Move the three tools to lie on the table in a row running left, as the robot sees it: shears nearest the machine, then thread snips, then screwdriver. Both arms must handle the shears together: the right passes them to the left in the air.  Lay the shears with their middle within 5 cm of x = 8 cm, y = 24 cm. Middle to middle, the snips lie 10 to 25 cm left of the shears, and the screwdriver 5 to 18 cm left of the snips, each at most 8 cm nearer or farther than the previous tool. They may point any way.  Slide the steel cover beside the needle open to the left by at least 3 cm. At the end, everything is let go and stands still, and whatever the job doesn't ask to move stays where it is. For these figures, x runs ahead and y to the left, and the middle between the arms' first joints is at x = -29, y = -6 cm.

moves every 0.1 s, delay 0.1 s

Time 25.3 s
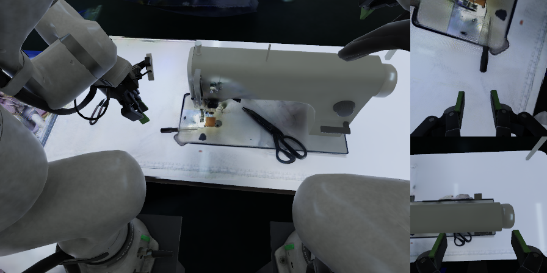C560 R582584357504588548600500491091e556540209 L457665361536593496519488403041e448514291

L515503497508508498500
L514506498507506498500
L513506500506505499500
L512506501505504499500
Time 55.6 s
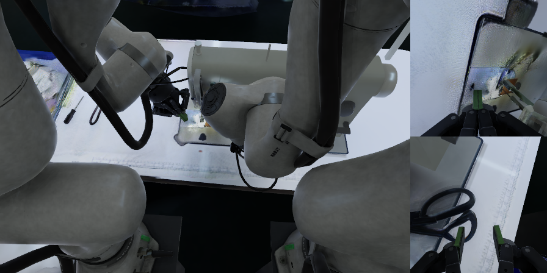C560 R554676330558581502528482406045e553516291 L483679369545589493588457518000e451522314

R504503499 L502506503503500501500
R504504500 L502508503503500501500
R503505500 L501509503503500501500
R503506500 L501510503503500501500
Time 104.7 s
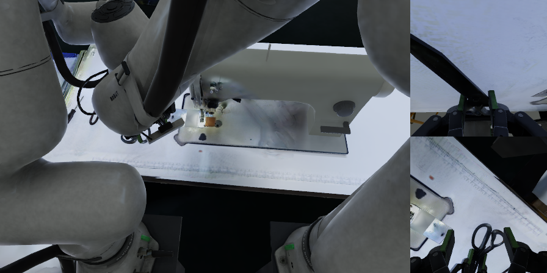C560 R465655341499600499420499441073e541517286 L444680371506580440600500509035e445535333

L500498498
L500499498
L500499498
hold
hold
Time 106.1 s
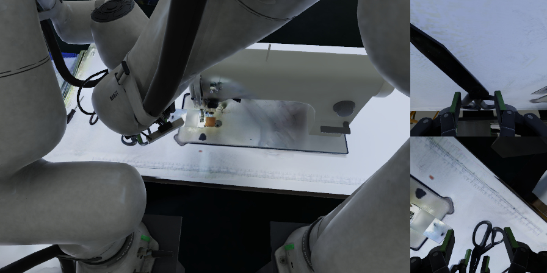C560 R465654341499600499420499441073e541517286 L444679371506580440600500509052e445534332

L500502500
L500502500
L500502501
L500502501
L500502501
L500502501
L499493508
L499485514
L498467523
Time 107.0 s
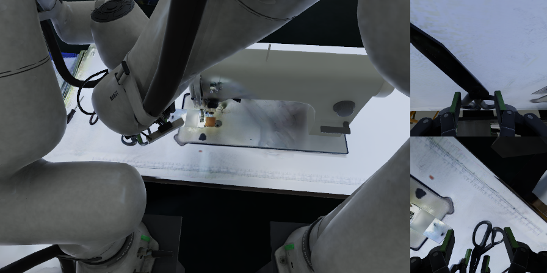C560 R465654341499600499420499441073e541517286 L444679371506580440600500509052e445534332

L497451529
L497434527
L497424522
L498426514
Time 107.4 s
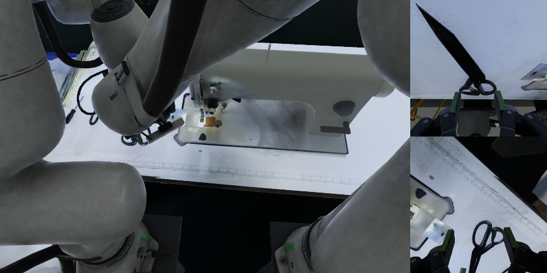C560 R465654341499600499420499441073e541517286 L444670377506580440600499509052e445533330

L498432508
L499455503
L499475501
L499490500
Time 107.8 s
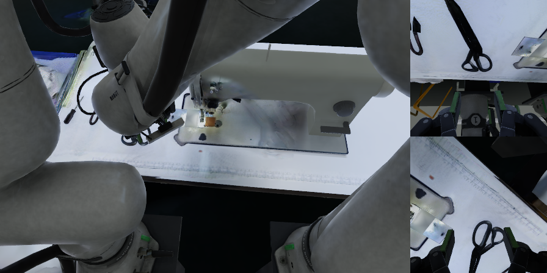C560 R465654341499600499420499441073e541517286 L444649381506580441600499509052e445526322

L499497499
L499498500
L500498500
L500498500
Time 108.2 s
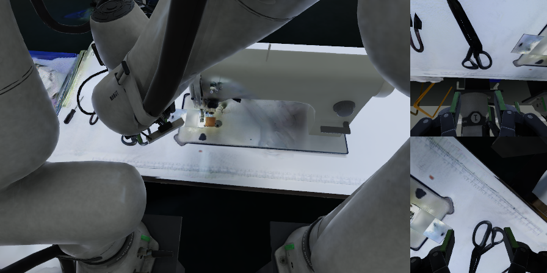C560 R465654341499600499420499441073e541517286 L444648380506580441600499509052e445526321

L500498501
L500499502
L500499502
L500500502
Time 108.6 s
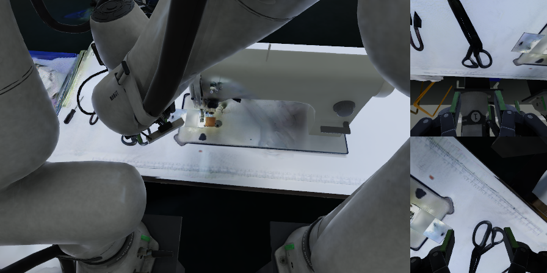C560 R465654341499600499420499441073e541517286 L443647380506580440600499509052e445526321

hold
hold
hold
hold
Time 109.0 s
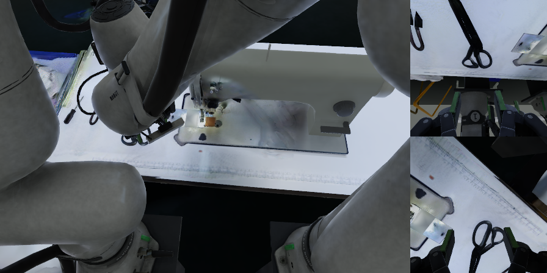C560 R465654341499600499420499441073e541517286 L443647381506580440600500509052e445526321

hold
hold
hold
hold
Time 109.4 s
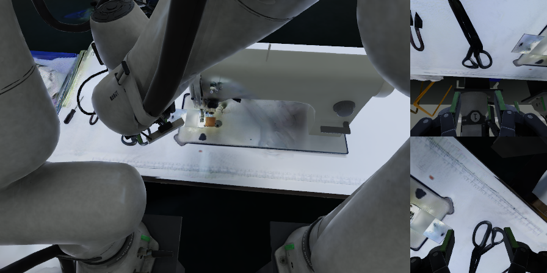C560 R465654341499600499420499441073e541517286 L444647381506580440600500509052e445526322

hold
hold
hold
hold
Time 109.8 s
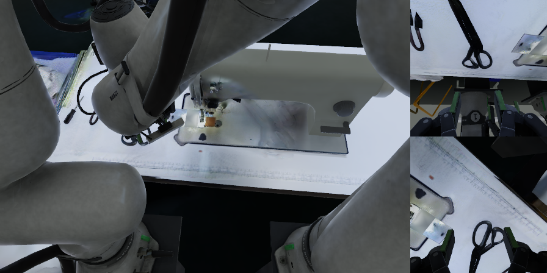C560 R465654341499600499420499441073e541517286 L443647381506580440600500509052e445526322

hold
hold
hold
hold
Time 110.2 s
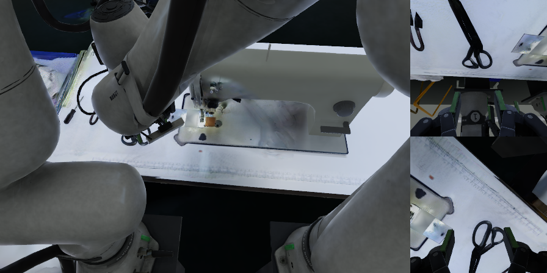C560 R465654341499600499420499441073e541517286 L443647381506580440600500509052e445526322

hold
hold
hold
hold
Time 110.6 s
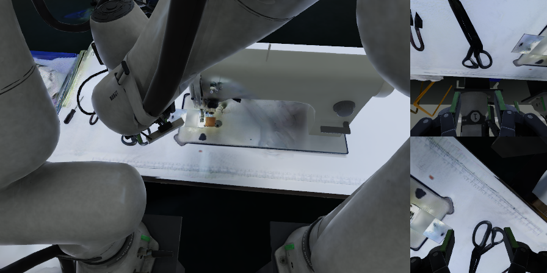C560 R465654341499600499420499441073e541517286 L443647381506580440600500509052e445526322

done
